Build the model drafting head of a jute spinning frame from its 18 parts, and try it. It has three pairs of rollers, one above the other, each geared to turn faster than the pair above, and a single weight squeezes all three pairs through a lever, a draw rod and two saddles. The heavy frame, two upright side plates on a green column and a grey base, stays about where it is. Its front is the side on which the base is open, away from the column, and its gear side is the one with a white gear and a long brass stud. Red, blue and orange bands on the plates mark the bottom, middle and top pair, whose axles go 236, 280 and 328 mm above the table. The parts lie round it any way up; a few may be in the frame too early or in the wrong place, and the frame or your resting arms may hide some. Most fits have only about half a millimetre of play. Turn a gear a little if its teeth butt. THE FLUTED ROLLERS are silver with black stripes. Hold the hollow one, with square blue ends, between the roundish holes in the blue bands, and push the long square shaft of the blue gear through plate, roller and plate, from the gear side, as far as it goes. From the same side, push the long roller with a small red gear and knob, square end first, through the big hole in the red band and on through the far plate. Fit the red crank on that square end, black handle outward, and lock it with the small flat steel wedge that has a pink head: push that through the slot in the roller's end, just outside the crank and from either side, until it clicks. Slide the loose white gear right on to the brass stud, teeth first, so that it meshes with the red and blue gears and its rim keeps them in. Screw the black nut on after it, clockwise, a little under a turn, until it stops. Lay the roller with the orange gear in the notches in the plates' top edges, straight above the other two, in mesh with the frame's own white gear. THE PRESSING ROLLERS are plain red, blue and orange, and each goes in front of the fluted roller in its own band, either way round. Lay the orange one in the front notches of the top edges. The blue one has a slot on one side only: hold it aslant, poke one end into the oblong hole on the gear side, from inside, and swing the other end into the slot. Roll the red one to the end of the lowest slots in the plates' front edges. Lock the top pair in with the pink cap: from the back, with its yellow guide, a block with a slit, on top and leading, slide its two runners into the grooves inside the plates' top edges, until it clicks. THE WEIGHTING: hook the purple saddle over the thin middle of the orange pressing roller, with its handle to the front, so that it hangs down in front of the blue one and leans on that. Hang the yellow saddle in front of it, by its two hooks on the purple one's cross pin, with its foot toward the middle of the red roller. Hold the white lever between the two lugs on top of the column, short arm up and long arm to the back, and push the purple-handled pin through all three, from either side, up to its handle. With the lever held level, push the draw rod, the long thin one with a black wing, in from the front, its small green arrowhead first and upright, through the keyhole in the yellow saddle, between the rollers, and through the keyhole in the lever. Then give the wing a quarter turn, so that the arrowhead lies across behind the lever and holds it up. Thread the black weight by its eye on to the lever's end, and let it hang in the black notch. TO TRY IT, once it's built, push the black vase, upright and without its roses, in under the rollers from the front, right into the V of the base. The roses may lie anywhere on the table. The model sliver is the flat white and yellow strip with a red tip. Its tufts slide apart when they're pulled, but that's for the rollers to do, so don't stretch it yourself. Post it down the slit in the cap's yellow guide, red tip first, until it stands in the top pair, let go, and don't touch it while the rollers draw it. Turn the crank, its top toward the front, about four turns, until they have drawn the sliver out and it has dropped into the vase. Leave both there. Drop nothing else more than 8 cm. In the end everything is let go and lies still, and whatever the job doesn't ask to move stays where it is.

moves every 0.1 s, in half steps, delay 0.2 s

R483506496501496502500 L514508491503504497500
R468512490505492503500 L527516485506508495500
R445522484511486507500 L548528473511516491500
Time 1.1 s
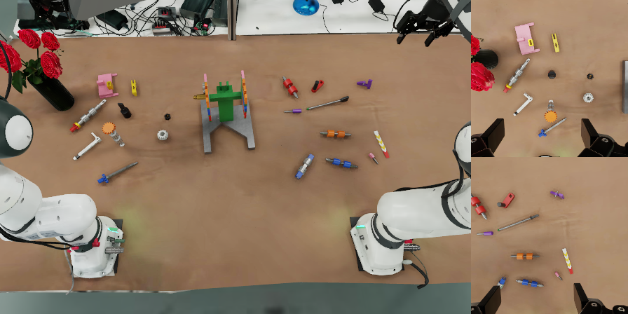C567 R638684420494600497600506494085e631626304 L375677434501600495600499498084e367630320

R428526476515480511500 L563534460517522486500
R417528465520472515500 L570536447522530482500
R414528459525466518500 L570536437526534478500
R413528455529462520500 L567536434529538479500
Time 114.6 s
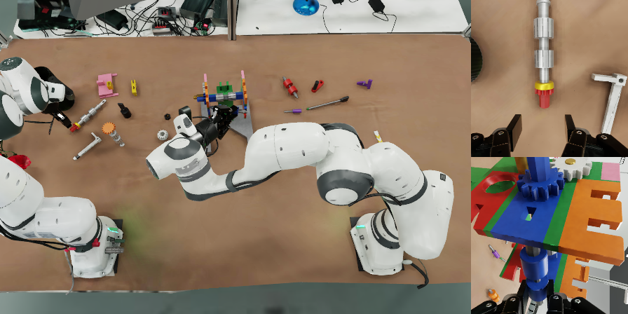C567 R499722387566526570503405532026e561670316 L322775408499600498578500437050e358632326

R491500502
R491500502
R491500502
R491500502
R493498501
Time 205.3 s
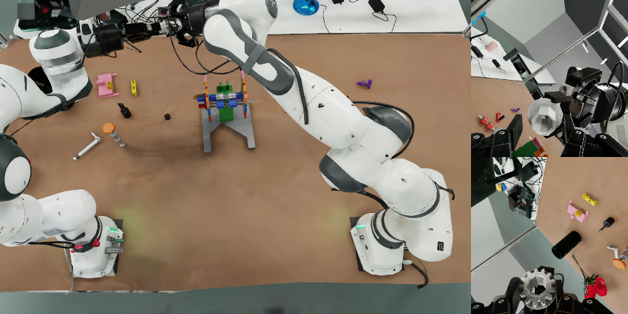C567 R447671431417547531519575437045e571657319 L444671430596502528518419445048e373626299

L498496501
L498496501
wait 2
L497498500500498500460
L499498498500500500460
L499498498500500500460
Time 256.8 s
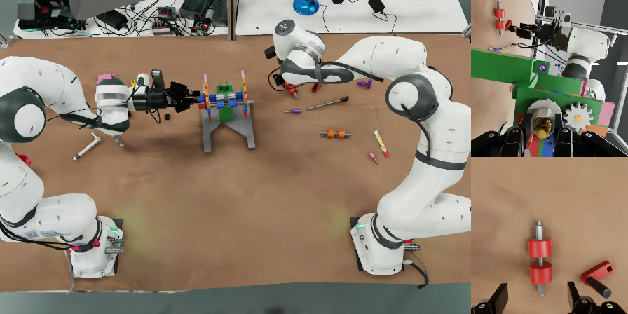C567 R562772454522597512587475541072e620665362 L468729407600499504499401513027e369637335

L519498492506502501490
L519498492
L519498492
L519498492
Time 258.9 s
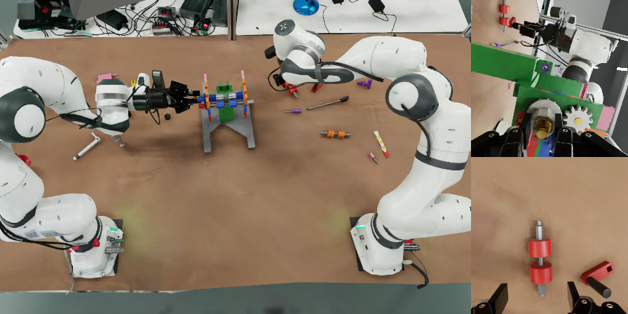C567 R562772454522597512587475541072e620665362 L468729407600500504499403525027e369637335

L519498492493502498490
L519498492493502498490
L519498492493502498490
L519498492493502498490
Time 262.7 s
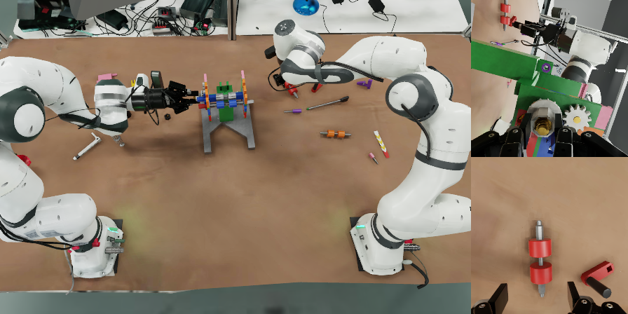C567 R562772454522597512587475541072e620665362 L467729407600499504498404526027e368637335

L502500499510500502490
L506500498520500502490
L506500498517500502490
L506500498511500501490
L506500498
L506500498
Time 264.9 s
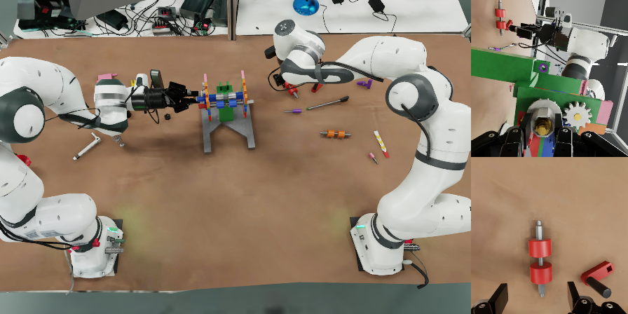C567 R562772454522597512587475541072e620665362 L467729407600500504499401517027e369636334

L505500496
L505500496
L505500496
L505500496
L505500496
L505500496
L505500496
L505500496
L505500496
L505500496
L505500496
L505500496
L505500496
L505500496
L505500496
L505500496
L505500496
L505500496
L505500496
L505500496
L505500496
L505500496
L505500496
L505500496
L505500496
L505500496
L505500496
L505500496
L505500496
L505500496
L505500496
L505500496
L505500496
L505500496
L505500496
L505500496
L505500496
L505500496
L505500496
L505500496
L505500496
L505500496
L505500496
L505500496
L505500496
L510500497
L516500497
L516500497
L514500498
L513500497
L512500498
L512500498
L512500498
L512500498
L512500498
L512500498
L512500498
L512500498
L512500498
L512500498
L512500498
L512500498
L512500498
L512500498
L512500498
L512500498
L512500498
L512500498
L512500498
L512500498
L512500498
L512500498
L512500498
L512500498
L512500498
L512500498
L512500498
L512500498
L512500498
L512500498
L512500498
L512500498
L512500498
L512500498
L512500498
L512500498
L512500498
L512500498
L512500498
L512500498
L512500498
L512500498
L512500498
L512500498
L512500498
L512500498
L512500498
L512500498
L512500498
L512500498
L512500498
L512500498
L512500498
L512500498
L512500498
L512500498
L512500498
L512500498
L512500498
L512500498
L512500498
L512500498
L512500498
L512500498
L512500498
L512500498
L512500498
L512500498
L512500498
L512500498
L512500498
L512500498
L512500498
L512500498
L512500498
L512500498
L512500498
L512500498
L512500498
L512500498
L512500498
L512500498
L512500498
L512500498
L512500498
L512500498
L512500498
L512500498
L512500498
L512500498
L512500498
L512500498
L512500498
L512500498
L512500498
L512500498
L512500498
L512500498
L512500498
L512500498
L512500498
L512500498
L512500498
L512500498
L512500498
L512500498
L512500498
L512500498
L512500498
L512500498
L512500498
L512500498
L512500498
L512500498
L512500498
L512500498
L512500498
L512500498
L512500498
L512500498
L512500498
L512500498
L512500498
L512500498
L512500498
L512500498
L512500498
L512500498
L512500498
L512500498
L512500498
L512500498
L512500498
L512500498
L512500498
L512500498
L512500498
L512500498
L512500498
L512500498
L512500498
L512500498
L512500498
L512500498
L512500498
L512500498
L512500498
L512500498
L512500498
L512500498
L512500498
L512500498
L512500498
L512500498
L512500498
L512500498
L512500498
L512500498
L512500498
L512500498
L512500498
L512500498
L512500498
L512500498
L512500498
L512500498
L512500498
L512500498
L512500498
L512500498
L512500498
L512500498
L512500498
L512500498
L512500498
L512500498
L512500498
L512500498
L512500498
L512500498
L512500498
L512500498
L512500498
L512500498
L512500498
L512500498
L512500498
L512500498
L512500498
L512500498
L512500498
L512500498
L512500498
L512500498
L512500498
L512500498
L512500498
L512500498
L512500498
L512500498
L512500498
L512500498
L512500498
L512500498
L512500498
L512500498
L512500498
L512500498
L512500498
L512500498
L512500498
L512500498
L512500498
L512500498
L512500498
L512500498
L512500498
L512500498
L512500498
L512500498
L512500498
L512500498
L512500498
L512500498
L512500498
L512500498
L512500498
L512500498
L512500498
L512500498
L512500498
L512500498
L512500498
L512500498
L512500498
L512500498
L512500498
L512500498
L512500498
L512500498
L512500498
L512500498
L512500498
L512500498
L512500498
L512500498
L512500498
L512500498
L512500498
L512500498
L512500498
L512500498
L512500498
L512500498
L512500498
L512500498
L512500498
L512500498
L512500498
L512500498
L512500498
L512500498
L512500498
L512500498
L512500498
L512500498
L512500498
L512500498
L512500498
L512500498
L512500498
L512500498
L512500498
L512500498
L512500498
L512500498
L512500498
L512500498
L512500498
L512500498
L512500498
L512500498
L512500498
L512500498
L512500498
L512500498
L512500498
L512500498
L512500498
L512500498
L512500498
L512500498
L512500498
L512500498
L512500498
L512500498
L512500498
L512500498
L512500498
L512500498
L512500498
L512500498
L512500498
L512500498
L512500498
L512500498
L512500498
L512500498
L512500498
L512500498
L512500498
L512500498
L512500498
L512500498
L512500498
L512500498
L512500498
L512500498
L512500498
L512500498
L512500498
L512500498
L512500498
L512500498
L512500498
L512500498
L512500498
L512500498
L512500498
L512500498
L512500498
L512500498
L512500498
L512500498
L512500498
L512500498
L512500498
L512500498
L512500498
L512500498
L512500498
L512500498
L512500498
L512500498
L512500498
L512500498
L512500498
L512500498
L512500498
L512500498
L512500498
L512500498
L512500498
L512500498
L512500498
L512500498
L512500498
L512500498
L512500498
L512500498
L512500498
L512500498
L512500498
L512500498
L512500498
L512500498
L512500498
L512500498
L512500498
L512500498
L512500498
L512500498
L512500498
L512500498
L512500498
L512500498
L512500498
L512500498
L512500498
L512500498
L512500498
L512500498
L512500498
L512500498
L512500498
L512500498
L512500498
L512500498
L512500498
L512500498
L512500498
L512500498
L512500498
L512500498
L512500498
L512500498
L512500498
L512500498
L512500498
L512500498
L512500498
L512500498
L512500498
L512500498
L512500498
L512500498
L512500498
L512500498
L512500498
L512500498
L512500498
L512500498
L512500498
L512500498
L512500498
L512500498
L512500498
L512500498
L512500498
L512500498
L512500498
L512500498
L512500498
L512500498
L512500498
L512500498
L510500499
L512500498
L512500498
L512500498
L510500499
L510500499
L512500498
L512500498
L512500498
L512500498
L510500499
L512500498
L512500498
L510500499
L512500498
L512500498
L510500499
L510500499
L512500498
L510500499
L510500499
L512500498
L510500499
L510500499
L512500498
L510500499
L510500499
L510500499
L510500499
L510500499
L510500499
L510500499
L510500499
L510500499
L510500499
L510500499
L510500499
L510500499
L510500499
L510500499
L510500499
L510500499
L510500499
L510500499
L510500499
L510500499
L510500499
L510500499
L510500499
L510500499
L510500499
L510500499
L510500499
L510500499
L510500499
L510500499
L510500499
L510500499
L510500499
L510500499
L510500499
L510500499
L510500499
L510500499
L510500499
L510500499
L510500499
L510500499
L510500499
L510500499
L510500499
L510500499
L510500499
L510500499
L510500499
L510500499
L510500499
L510500499
L510500499
L510500499
L510500499
L510500499
L510500499
L510500499
L510500499
L510500499
L510500499
L510500499
L510500499
L510500499
L510500499
L510500499
L510500499
L510500499
L510500499
L510500499
L510500499
L510500499
L510500499
L510500499
L510500499
L510500499
L510500499
L510500499
L510500499
L510500499
L510500499
L510502499
L510500499
L510500499
L510500499
L510500499
L510500499
L510500499
L510500499
L510500499
L510502499
L510500499
L510500499
L510500499
L510500499
L510500499
L510500499
L510500499
L510500499
L510500499
L510500499
L510500499
L510502499
L510500499
L510500499
L510500499
L510500499
L510500499
L510500499
L510500499
L510502499
L510500499
L510500499
L510500499
L510500499
L510500499
L510500499
L510500499
L510500499
L510500499
L510500499
L510500499
L510502499
L510500499
L510500499
L510500499
L510500499
L510500499
L510500499
L510500499
L510500499
L510500499
L510500499
L510500499
L510500499
L510500499
L510500499
L510500499
L510500499
L510500499
L510500499
L510500499
L510500499
L510500499
L510500499
L504500499
L499500498
L493500498500500500490
L487500497
L487502497
L487500497
L487502497
L487500497
L487502497
L487502497
L487502497
L487500497
L487502497
L487502497
L487502497
L487502497
L487502497
L486500499
L485500497
L485500497
L485500497
L485500497
L485500497
L485500497
L485500497
L485500497
L485500497
L485500497
L485500497
L485500497
L485500497
L485500497
L482500497
L477500498
L479500497
L479500497
L480500498
L480500498
L480500498
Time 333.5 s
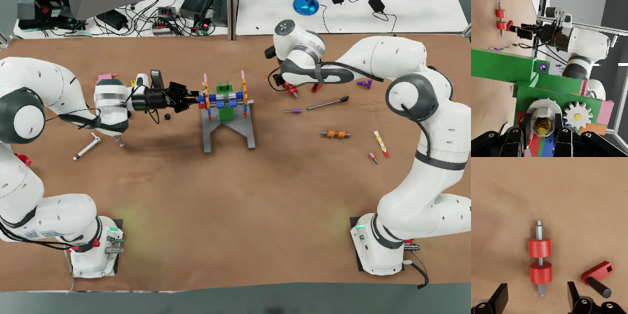C567 R562772454522597512587475541072e620665362 L467729407600500504500401517027e369636334

L480500498
L480500498
L480500498
L480500498
L480500498
L480500498
L480500498
L480500498
L477500498
L473500496
L473500496
L475500498
L475500498
L476500496
L476500496
L476500496
L476500496
L476500496
L476500496
L477500498
L477500498
L477500498
L477500498
L483500498
L490500498500500497490
L497498497499498496490
L506498498
L507498499
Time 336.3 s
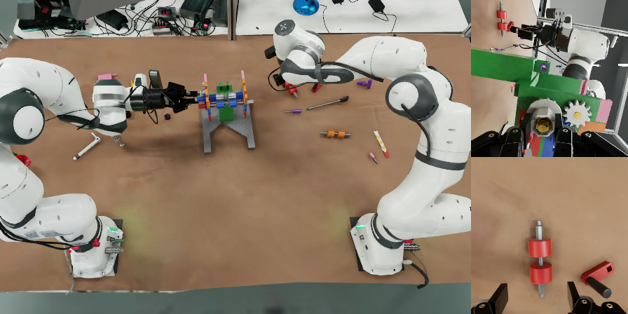C567 R562772454522597512587475541072e620665362 L466729407600501504500401517027e369636333

L507498499
L507498499
L507498499
L507498499
L507498499
L507498499
L507498499
L507498499
L507498499
L507498499
L507498499
L507498499
L507498499
L507498499
L509498498
L509498498
L509498498
L509498498
L509498498
L509498498
L509498498
L509498498
L509498498
L509498498
L509498498
L509498498
L509498498
L509498498
L512498498
L516496497
L516496497
L516496497
L516496497
L516496497
L516496497
L516496497
L516496497
L516496497
L516496497
L516496497
L516496497
L516496497
L516496497
L513496497
L512494495
L512494495
L512494495
L512494495
L512494495
L512494495
L512494495
L512494495
L512494495
L512494495
L512494495
L512494495
L512494495
L512494495
L516494494505500496490
L519494495512500495490
L519494495510500497490
L519494495506500495490
L519494495
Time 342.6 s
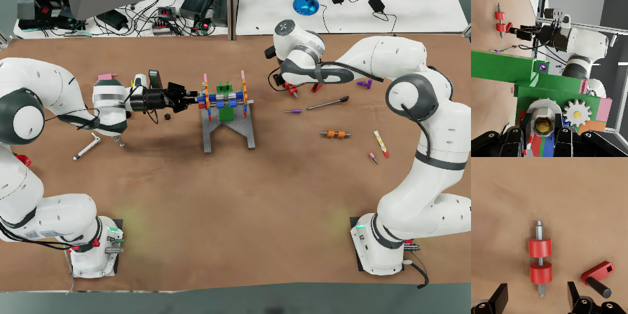C567 R562772454522597512587475541072e620665362 L466729407600500505500401513027e369636333

L519494495
L520494493
L519494495
L519494495
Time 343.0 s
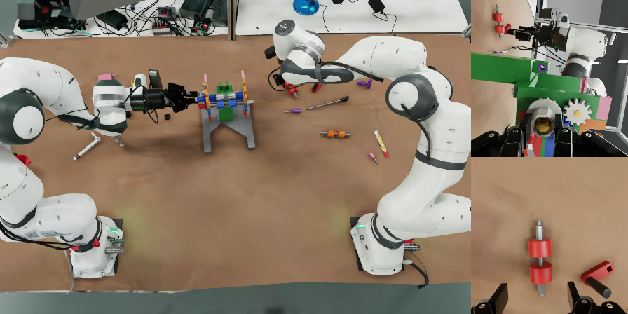C567 R562772454522597512587475541072e620665362 L466729407600500505500401512027e369636333

L519494495
L520494493
L519494495
L519494495
L519494495
L519494495
L519494495493500495490
L519494495488500495490
L519494495482500494490
L519494495476500494490
L519494495481500495490
L519494495485500494490
L519494495491500495490
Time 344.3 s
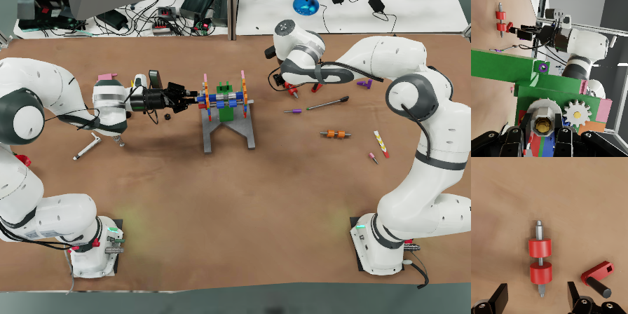C567 R562772454522597512587475541072e620665362 L466729407600500505499402518027e369636333

L519494495491500495490
L519494495492500494490
L519494495493500495490
L519494495493500495490
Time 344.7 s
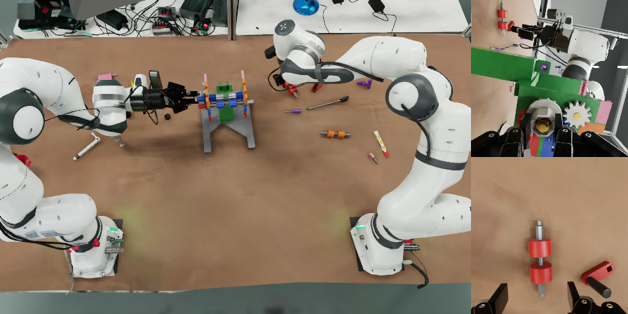C567 R562772454522597512587475541072e620665362 L466729407600500505499402519027e369636333

L519494495493500495490
L519494495493500495490
L518494493493500495490
L519494495493500495490
L518494493493500495490
L519494495493500495490
L519494495502500496490
L519494495510500497490
L519494495519500497490
L519494495527500498490
L519494495519500497490
L519494495512500498490
L519494495
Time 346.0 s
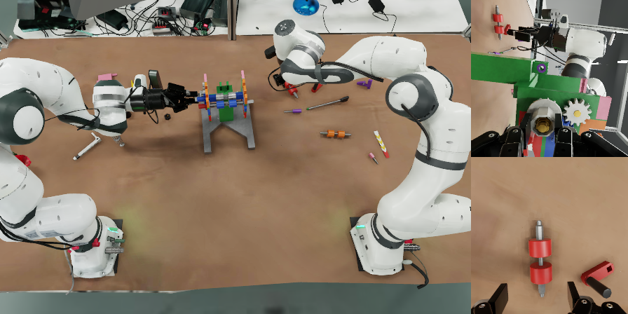C567 R562772454522597512587475541072e620665362 L466729407600500505499400509027e369636333

L519494495
L519494495
L519494495
L519494495
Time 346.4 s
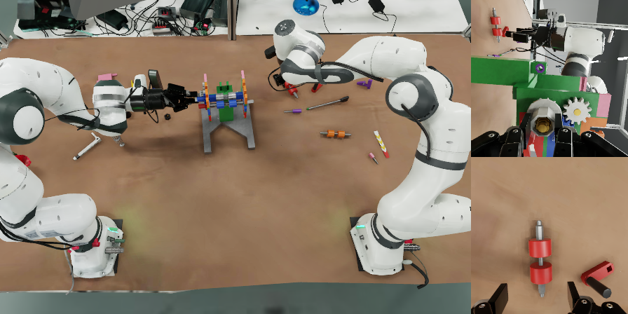C567 R562772454522597512587475541072e620665362 L466729407600500505499400507027e369636333

L519494495
L519494495
L519494495
L519494495
L519494495
L519494495
L519494495492500496490
L519494495483500496490
L519494495476500496490
L519494495472500495490
L519494495469500494490
L518494493468500493490
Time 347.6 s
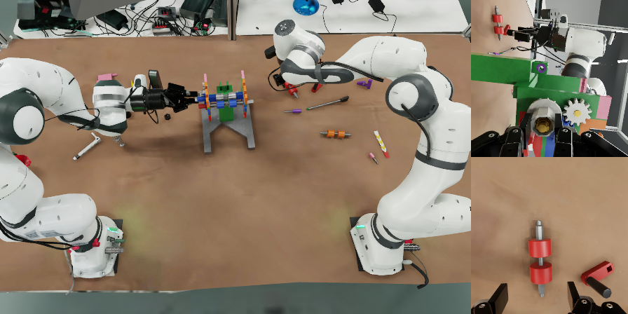C567 R562772454522597512587475541072e620665362 L466729407600500505499401514027e369636333

L518494493475500495490
L518494493482500494490
L518494493488502495490
L518494493491502495490
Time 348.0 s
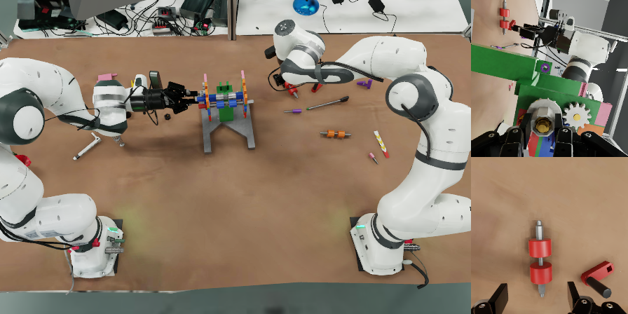C567 R562772454522597512587475541072e620665362 L466729407600500505499403524027e369636333

L518494493493502495490
L518494493493502495490
L518494493493502495490
L518494493493502495490
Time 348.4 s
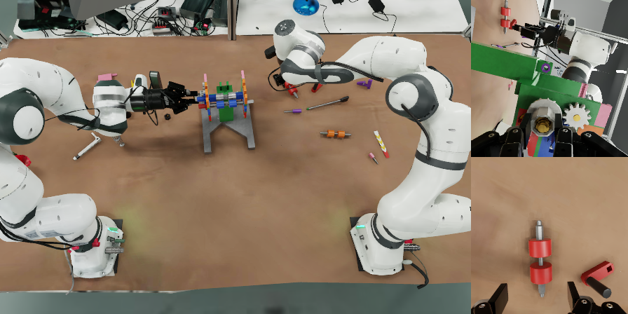C567 R562772454522597512587475541072e620665362 L466729407600500506499403525027e369636333

L518494493493502495490
L518494493493502495490
L518494493493502495490
L518494493493502495490
L518494493493502495490
L512494495495500497490
L506496495
L500498497497500497490
L495498497499500498490
L489500499
L487500497500500500490
L487500497
L487500497
L487500497
L487500497
L489500499
L489500499
L489500499
L489500499
L489500499
L489500499
L489500499
L489500499
L489500499
L487500497
L485500497
L485500497
L486500499
L486500499
L486500499
L487500497
L487500497
L487500497
L487500497
L487500497
L487500497
L487500497
L487500497
L487500497
L493502498507502499490
L500504497517504499490
L500504497514504498490
L500504497509504498490
hold
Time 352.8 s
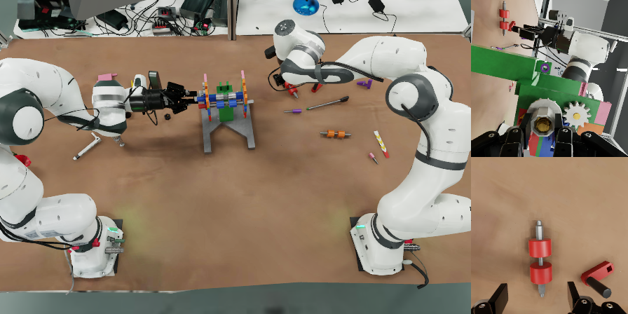C567 R562772454522597512587475541072e620665362 L465729407600500506499402519027e369636333

hold
hold
hold
hold
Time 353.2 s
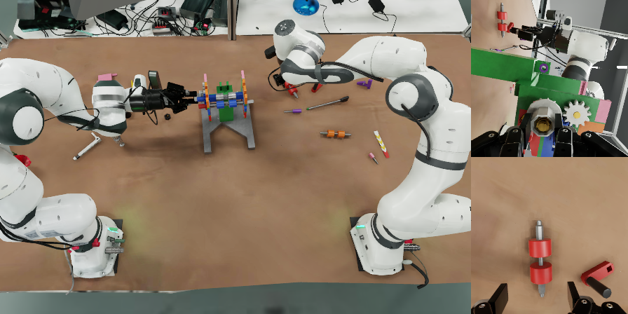C567 R562772454522597512587475541072e620665362 L465729407600500506499402518027e369636333

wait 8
L500504497
L500504497
L500504497
L500504497
L500504497
L500504497
L500504497
L500504497
L500504497
L500504497
L500504497
L500504497
L500504497
L500504497
L500504497
L500504497
L500504497
L500504497
L500504497
L500504497
L500504497
L500504497
L500504497
L500504497
L500504497
L500504497
L500504497
L500504497
L500504497
L500504497
L500504497
L500504497
L500504497
L500504497
L500504497
L500504497
L500504497
L500504497
L500504497
L500504497
L500504497
L500504497
L500504497
L500504497
L500504497
L500504497
L500504497
L500504497
L500504497
L500504497
L500504497
L506504498
L512504498
L514504498
L514504498
L514504498
L514504498
L514504498
L514504498
L514504498
L514504498
L514504498
L514504498
L514504498
L514504498
L514504498
L514504498
L514504498
L516504497
L516504497
L516504497
L516504497
L516504497
L516504497
L516504497
L516504497
L516504497
L516504497
L516504497
L516504497
L516504497
L516504497
L516504497
L516504497
L516504497
L516504497
L516504497
L516504497
L516504497
L516504497
L516504497
L516504497
L516504497
L516504497
L516504497
L516504497
L516504497
L516504497
L516504497
L516504497
L516504497
L516504497
L516504497
L516504497
L516504497
L516504497
L516504497
L516504497
L516504497
L516504497
L516504497
L516504497
L516504497
L516504497
L516504497
L516504497
L516504497
L516504497
L516504497
L516504497
L516504497
L516504497
L516504497
L516504497
L516504497
L516504497
L516504497
L516504497
L516504497
L516504497
L516504497
L516504497
L516504497
L516504497
L516504497
L516504497
L516504497
L516504497
L516504497
L516504497
L516504497
L516504497
L516504497
L516504497
L516504497
L516504497
L514504498
L516504497
L516504497
L516504497
L516504497
L516504497
L516504497
L516504497
L516504497
L516504497
L516504497
L516504497
L516504497
L516504497
L516504497
L516504497
L516504497
L516504497
L516504497
L516504497
L516504497
L516504497
L516504497
L516504497
L516504497
L516504497
L516504497
L516504497
L516504497
L516504497
L516504497
L516504497
L516504497
L516504497
L516504497
L516504497
L516504497
L516504497
L516504497
L516504497
L516504497
L516504497
L516504497
L516504497
L516504497
L516504497
L516504497
L516504497
L516504497
L516504497
L516504497
L516504497
L516504497
L516504497
L516504497
L516504497
L516504497
L516504497
L516504497
L516504497
L516504497
L516504497
L516504497
L516504497
L516504497
L516504497
L516504497
L516504497
L516504497
L516504497
L516504497
L516504497
L516504497
L516504497
L516504497
L516504497
L516504497
L516504497
L516504497
L516504497
L516504497
L516504497
L516504497
L516504497
L516504497
L517504499
L517504499
L517504499
L517504499
L517504499
L517504499
L517504499
L517504499
L517504499
L517504499
L517504499
L517504499
L517504499
L517504499
L516504497
L514504498
L514504498
L514504498
L514504498
L514504498
L514504498
L514504498
L514504498
L514504498
L514504498
L514504498
L514504498
L514504498
L514504498
L514504498
L516504497
L516504497
L516504497
L516504497
L516504497
L516504497
L516504497
L516504497
L516504497
L516504497
L516504497
L516504497
L516504497
L516504497
L516504497
L514504498
L514504498
L514504498
L514504498
L514504498
L514504498
L514504498
L514504498
L514504498
L514504498
L514504498
L514504498
L514504498
L514504498
L514504498
L514504498
L514504498
L514504498
L514504498
L514504498
L514504498
L514504498
L514504498
L514504498
L514504498
L514504498
L514504498
L514504498
L514504498
L514504498
L514504498
L514504498
L514504498
L514504498
L514504498
L514504498
L514504498
L516504497
L516504497
L516504497
L516504497
L516504497
L516504497
L516504497
L516504497
L516504497
L516504497
L516504497
L516504497
L516504497
L516504497
L516504497
L516504497
L516504497
L516504497
L516504497
L516504497
L516504497
L516504497
L516504497
L514504498
L516504497
L516504497
L516504497
L516504497
L514504498
L516504497
L516504497
L516504497
L514504498
L516504497
L516504497
L516504497
L516504497
L514504498
L514504498
L514504498
L516504497
L516504497
L516504497
L516504497
L516504497
L514504498
L514504498
L516504497
L514504498
L514504498
L516504497
L516504497
L516504497
L516504497
L514504498
L516504497
L516504497
L514504498
L516504497
L516504497
L516504497
L514504498
L516504497
L516504497
L516504497
L516504497
L514504498
L514504498
L514504498
L514504498
L514504498
L516504497
L514504498
L514504498
L516504497
L514504498
L514504498
L516504497
L516504497
L516504497
L514504498
L514504498
L516504497
L516504497
L514504498
L514504498
L516504497
L516504497
L517504499
L517504499
L517504499
L517504499
L517504499
L517504499
L517504499
L517504499
L517504499
L517504499
L517504499
L517504499
L517504499
L517504499
L517504499
L517504499
L516504500
L516504500
L516504500
L516504500
L516504500
L516504500
L516504500
L516504500
L516504500
L516504500
L516504500
L516504500
L516504500
L516504500
L516504500
L516504500
L516504500
L516504500
L516504500
L516504500
L516504500
L516504500
L517504499
L517504499
L516504500
L517504499
L517504499
L517504499
L517504499
L517504499
L517504499
L517504499
L517504499
L517504499
L517504499
L517504499
L516504500
L516504500
L517504499
L517504499
L517504499
L516504500
L517504499
L516504500
L516504500
L516504500
L516504500
L516504500
L516504500
L516504500
L516504500
L516504500
L516504500
L516504500
L516504500
L516504500
L516504500
L516504500
L516504500
L516504500
L516504500
L516504500
L516504500
L516504500
L516504500
L516504500
L516504500
L516504500
L516504500
L516504500
L516504500
L516504500
L516504500
L516504500
L516504500
L516504500
L516504500
L516504500
L516504500
L516504500
L516504500
L516504500
L516504500
L516504500
L516504500
L516504500
L516504500
L516504500
L516504500
L516504500
L516504500
L516504500
L516504500
L516504500
L516504500
L516504500
L516504500
L516504500
L516504500
L516504500
L516504500
L516504500
L516504500
L516504500
L516504500
L516504500
L516504500
L516504500
L516504500
L516504500
L516504500
L516504500
L516504500
L516504500
L516504500
L516504500
L516504500
L516504500
L516504500
L516504500
L516504500
L516504500
L516504500
L516504500
L516504500
L516504500
L516504500
L516504500
L516504500
L516504500
L516504500
L516504500
L510504499
L504504499500502500490
L499502498
L493502498
L487502497
L487502497
L487502497
L489502499
L490502498
L493502498
L493502498
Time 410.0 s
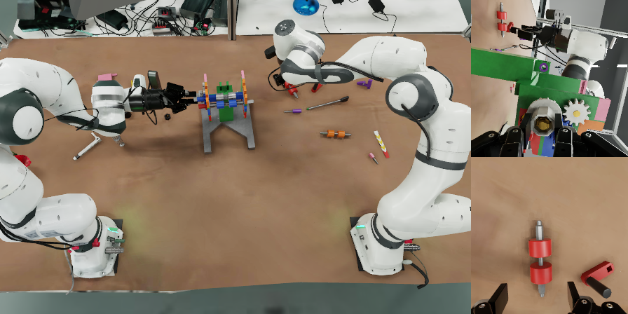C567 R562772454522597512587475541072e620665362 L465729407600500505499402517027e368636333

L493502498
L493502498
L493502498
L494502499
L494502499
L496502498
L496502498
L496502498
L496502498
L496502498
L496502498
L496502498
L497500497
L502500496499502498490
L502500496
L502500496
L502500496
L502500496
L502500496
L502500496
L502500496
L502500496
L502500496
L502500496
L502500496
L502500496
L502500496
L502500496
L502500496
L502500496
L502500496
L502500496
L502500496
L502500496
L502500496
L502500496
L502500496
L502500496
L502500496
L502500496
L502500496
L502500496
L502500496
L502500496
L502500496
L502500496
L502500496
L502500496
L502500496
L502500493
L502500493
L502500493
L502500493
L502500493
L502500493
L502500493
L502500493
L502500493
L502500493
L502500493
L502500493
L502500493
L502500493
L502500493
L502500493
L502500493
L502500493
L502500493
L502500493
L502500493
L502500493
L502500493
L502500493
L502500493
L502500493
L502500493
L502500493
L502500493
L502500493
L502500493
L502500493
L502500493
L502500493
L502500493
L502500493
L502500493
L508500494
L513500494
L516500494
L516500494
L516500494
L516500494
L516500494
L516500494
L516500494
L516500494
L516500494
L516500494
L516500494
L516500494
L516500494
L516500494
L516500494
L516500494
L516500494
L516500494
L516500494
L516500494
L516500494
L516500494
L516500494
L516500494
L516500494
L516500494
L516500494
L516500494
L516500494
L516500494
L516500494
L516500494
L516500494
L516500494
L516500494
L516500494
L516500494
L516500494
L516500494
L516500494
L516500494
L516500494
L516500494
L516500494
L516500494
L516500494
L516500494
L516500494
L516500494
L516500494
L516500494
L516500494
L516500494
L516500494
L516500494
L516500494
L516500494
L516500494
L516500494
L516500494
L516500494
L516500494
L516500494
L516500494
L516500494
L516500494
L516500494
L516500494
L516500494
L516500494
L516500494
L516500494
L516500494
L516500494
L516500494
L516500494
L516500494
L516500494
L516500494
L516500494
L516500494
L516500494
L516500494
L516500494
L516500494
L516500494
L516500494
L516500494
L516500494
L516500494
L516500494
L516500494
L516500494
L516500494
L516500494
L516500494
L516500494
L516500494
L516500494
L516500494
L516500494
L516500494
L516500494
L516500494
L516500494
L516500494
L516500494
L516500494
L516500494
L516500494
L516500494
L516500494
L516500494
L516500494
L516500494
L516500494
L516500494
L516500494
L516500494
L516500494
L516500494
L516500494
L516500494
L516500494
L516500494
L516500494
L516500494
L516500494
L516500494
L516500494
L516500494
L516500494
L516500494
L516500494
L516500494
L516500494
L516500494
L516500494
L516500494
L516500494
L516500494
L516500494
L516500494
L516500494
L516500494
L516500494
L516500494
L516500494
L516500494
L516500494
L516500494
L516500494
L516500494
L516500494
L516500494
L516500494
L516500494
L516500494
L516500494
L516500494
L516500494
L516500494
L516500494
L516500494
L516500494
L516500494
L516500494
L516500494
L516500494
L516500494
L516500494
L516500494
L516500494
L516500494
L516500494
L516500494
L516500494
L516500494
L516500494
L516500494
L516500494
L516500494
L516500494
L516500494
L516500494
L516500494
L516500494
L516500494
L516500494
L516500494
L516500494
L516500494
L516500494
L516500494
L516500494
L516500494
L516500494
L516500494
L516500494
L516500494
L516500494
L516500494
L516500494
L516500494
L516500494
L516500494
L516500494
L516500494
L516500494
L516500494
L516500494
L516500494
L516500494
L516500494
L516500494
L516500494
L516500494
L516500494
L516500494
L516500494
L516500494
L516500494
L516500494
L516500494
L516500494
L516500494
L516500494
L516500494
L516500494
L516500494
L516500494
L516500494
L516500494
L516500494
L516500494
L516500494
L516500494
L516500494
L516500494
L516500494
L516500494
L516500494
L516500494
L516500494
L516500494
L516500494
L516500494
L516500494
L516500494
L516500494
L516500494
L516500494
L516500494
L516500494
L516500494
L516500494
L516500494
L516500494
L516500494
L516500494
L516500494
L516500494
L516500494
L516500494
L516500494
L516500494
L516500494
L516500494
L516500494
L516500494
L516500494
L516500494
L516500494
L516500494
L516500494
L516500494
L516500494
L516500494
L516500494
L516500494
L516500494
L516500494
L516500494
L516500494
L516500494
L516500494
L516500494
L516500494
L516500494
L516500494
L516500494
L516500494
L516500494
L516500494
L516500494
L516500494
L516500494
L516500494
L516500494
L516500494
L516500494
L516500494
L516500494
L516500494
L516500494
L516500494
L516500494
L516500494
L516500494
L516500494
L516500494
L516500494
L516500494
L516500494
L516500494
L516500494
L516500494
L516500494
L516500494
L516500494
L516500494
L516500494
L516500494
L516500494
L516500494
L516500494
L516500494
L516500494
L516500494
L516500494
L516500494
L516500494
L516500494
L516500494
L516500494
L516500494
L516500494
L516500494
L516500494
L516500494
L516500494
L516500494
L516500494
L516500494
L516500494
L516500494
L516500494
L516500494
L515500496
L516500494
L516500494
L516500494
L515500496
L516500494
L515500496
L516500494
L515500496
L516500494
L516500494
L515500496
L515500496
L516500494
L516500494
L515500496
L515500496
L516500494
L516500494
L515500496
L515500496
L516500494
L515500496
L515500496
L515500496
L515500496
L516500494
L516500494
L515500496
L516500494
L516500494
L515500496
L515500496
L515500496
L515500496
L515500496
L516500494
L515500496
L515500496
L515500496
L515500496
L515500496
L515500496
L516500494
L516500494
L516500494
L516500494
L516500494
L516500494
L516500494
L516500494
L516500494
L516500494
L516500494
L516500494
L516500494
L516500494
L516500494
L516500494
L516500494
L516500494
L516500494
L516500494
L516500494
L516500494
L516500494
L516500494
L516500494
L516500494
L516500494
L516500494
L516500494
L516500494
L516500494
L515500496
L515500496
L515500496
L515500496
L515500496
L515500496
L515500496
L515500496
L515500496
L515500496
L515500496
L515500496
L515500496
L515500496
L516500494
L517500496
L517500496
L517500496
L517500496
L517500496
L517500496
L517500496
L517500496
L517500496
L517500496
L517500496
L517500496
L517500496
L517500496
L516500494
L516500494
L515500496
L515500496
L516500494
L516500494
L516500494
L516500494
L516500494
L516500494
L516500494
L515500496
L516500494
L516500494
L516500494
L515500496
L516500494
L516500494
L515500496
L516500494
L515500496
L515500496
L516500494
L516500494
L516500494
L516500494
L515500496
L515500496
L516500494
L516500494
L515500496
L515500496
L516500494
L516500494
L515500496
L515500496
L516500494
L515500496
L515500496
L515500496
L515500496
L515500496
L515500496
L515500496
L515500496
L515500496
L515500496
L515500496
L515500496
L515500496
L515500496
L515500496
L510500497
L503500497
L497500497
L492500496500500500490
L487500497
L487502497
L487500497
L487500497
L487502497
L487500497
L487500497
L487500497
L487500497
L487500497
L487500497
L490500498
L490500498
L490500498
L487500497
L485500497
L485500497
L487500497
L487500497
L490500498
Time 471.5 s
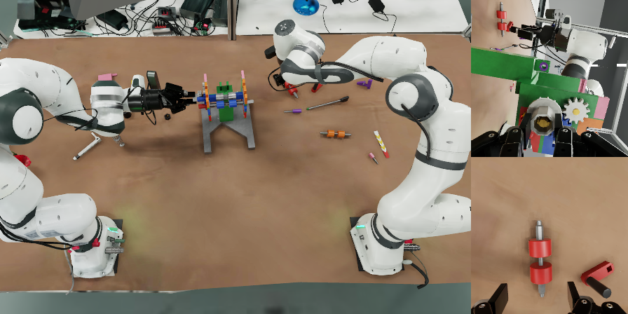C567 R562772454522597512587475541072e620665362 L464729406600499505499402517027e368636333

L493500498
L493500498
L493500498
L494500499
L496500498
hold
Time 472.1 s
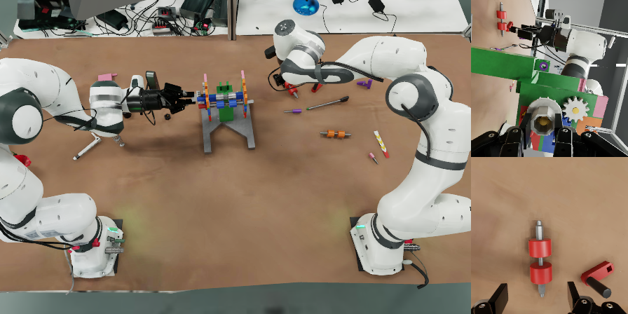C567 R562772454522597512587475541072e620665362 L463729406600499505499402517027e368635333

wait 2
L506500501499502498490
L510500502497506497490
L510500502497506497490
L510500502497506497490
L510500502496504495490
L510500502496504495490
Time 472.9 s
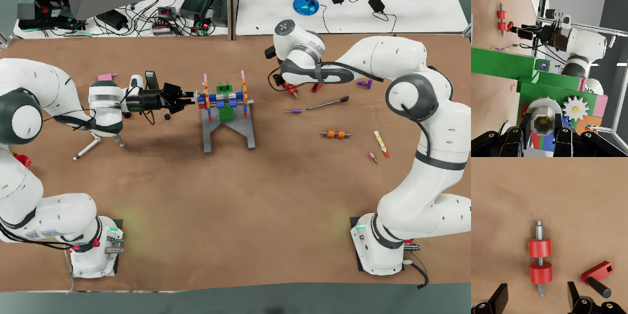C567 R562772454522597512587475541072e620665362 L462729406600500504499401517027e368635333

L510500502496504495490
L510500502496504495490
L510500502496504495490
L510500502496504495490
L510500502496504495490
L510500502496504495490
L510500502496504495490
L510500502496504495490
L510500502496504495490
L510500502496504495490
L510500502496504495490
L510500502496504495490
L510500502496504495490
L510500502496504495490
L510500502496504495490
L510500502496504495490
L510500502496504495490
L510500502496504495490
L510500502496504495490
L510500502496504495490
L510500502496504495490
L510500502496504495490
L510500502496504495490
L510500502496504495490
L510500502496504495490
L510500502496504495490
L510500502496504495490
L510500502496504495490
L510500502496504495490
L510500502496504495490
L510500502496504495490
L513500503496504495490
L515500503496504495490
L515500503496504495490
L515500503496504495490
L515500503496504495490
L515500503496504495490
L515500503496504495490
L515500503496504495490
L515500503496504495490
L515500503496504495490
L515500503496504495490
L515500503496504495490
L515500503496504495490
L515500503496504495490
L515500503496504495490
L513500503496504495490
L511498501496504495490
L511498501496504495490
L511498501496504495490
L511498501496504495490
L511498501496504495490
L511498501496504495490
L511498501496504495490
L511498501496504495490
L511498501496504495490
L511498501496504495490
L511498501496504495490
L511498501496504495490
L511498501496504495490
L511498501496504495490
L516498500502506496490
L518498500507506496490
L518498500507506496490
L518498500505506496490
L518498500502506496490
